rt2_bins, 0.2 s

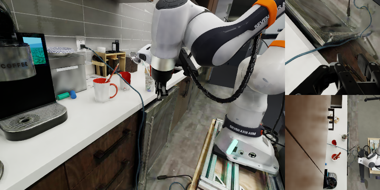R 310 135 329, 19 -45 -87, -62 64 -46, 32. Camera 91 629 554, 47 -78 -40, -83 -55 9

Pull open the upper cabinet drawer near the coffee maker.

0 131 139 118 124 127 136 162
